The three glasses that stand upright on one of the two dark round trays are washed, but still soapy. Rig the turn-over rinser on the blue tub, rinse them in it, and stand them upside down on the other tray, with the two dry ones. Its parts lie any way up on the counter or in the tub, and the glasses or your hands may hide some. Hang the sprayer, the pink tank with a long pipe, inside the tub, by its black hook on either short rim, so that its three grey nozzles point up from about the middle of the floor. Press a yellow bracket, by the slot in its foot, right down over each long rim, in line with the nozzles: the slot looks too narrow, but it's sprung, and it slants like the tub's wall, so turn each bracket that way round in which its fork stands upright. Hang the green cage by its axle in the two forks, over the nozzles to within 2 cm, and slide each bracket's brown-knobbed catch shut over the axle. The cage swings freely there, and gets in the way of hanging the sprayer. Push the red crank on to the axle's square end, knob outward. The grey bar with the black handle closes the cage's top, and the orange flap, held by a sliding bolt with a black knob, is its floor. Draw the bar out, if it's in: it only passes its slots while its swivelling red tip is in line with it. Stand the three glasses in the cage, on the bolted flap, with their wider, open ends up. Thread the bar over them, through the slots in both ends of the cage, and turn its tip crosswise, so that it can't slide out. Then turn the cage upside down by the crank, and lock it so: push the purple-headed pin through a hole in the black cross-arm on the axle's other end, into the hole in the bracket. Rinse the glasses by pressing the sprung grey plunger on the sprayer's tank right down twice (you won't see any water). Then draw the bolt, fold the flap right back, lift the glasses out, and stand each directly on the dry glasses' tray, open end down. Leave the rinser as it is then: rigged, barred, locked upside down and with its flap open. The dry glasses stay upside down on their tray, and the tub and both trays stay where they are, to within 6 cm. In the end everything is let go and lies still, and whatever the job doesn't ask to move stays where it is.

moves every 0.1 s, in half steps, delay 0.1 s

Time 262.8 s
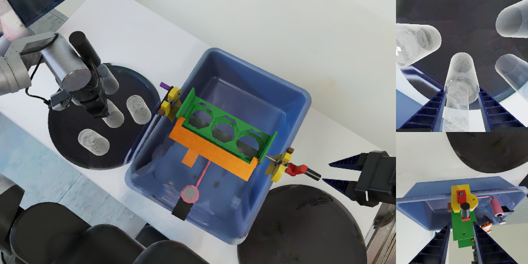C574 R578669271454586521449493414039e588623198 L431708328498600499474501597052e387609287

hold
hold
L502502499502500499522
L502502499502500499522
L499502498500500500517
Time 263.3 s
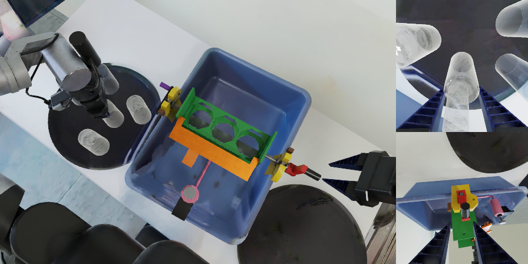C574 R578669271454586521449493414039e588623198 L431708328498600499474500597070e387609287

hold
hold
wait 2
L500480500
L500460500
L506440506
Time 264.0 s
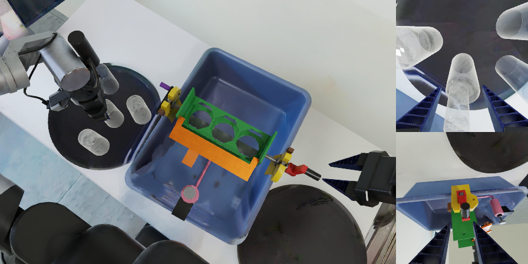C574 R578669271454586521449493414039e588623198 L430706327497600498474501596071e387609286

L507430503
L506424506
L505424504
L503436505
L503446505
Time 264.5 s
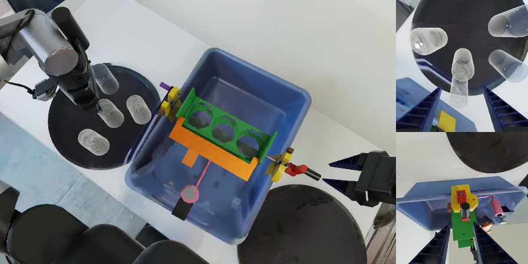C574 R578669271454586521449493414039e588623198 L430689327497600498474501597071e385605283

L505470504
L505488504
L503496501
L503496501
L503498501
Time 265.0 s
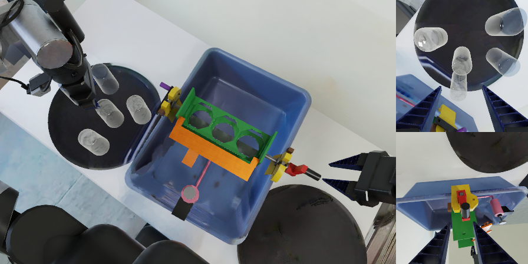C574 R578669271454586521449493414039e588623198 L431684328497600499474501597071e385604282

L503498501
hold
hold
hold
hold
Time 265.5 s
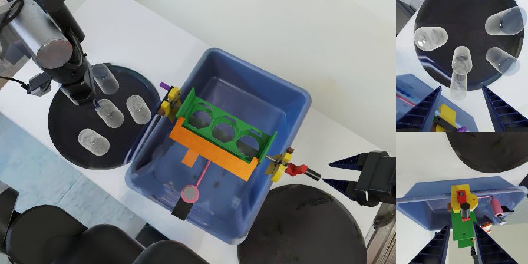C574 R578669271454586521449493414039e588623198 L431683328498600499474500597071e385604282

hold
hold
hold
hold
hold
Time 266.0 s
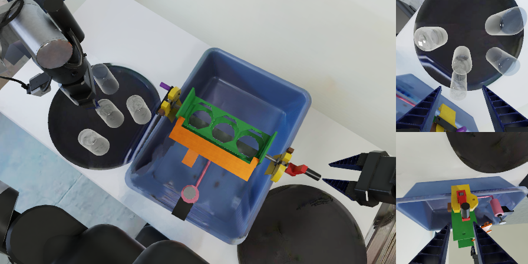C574 R578669271454586521449493414039e588623198 L431683328498600499474500597071e385604282

done
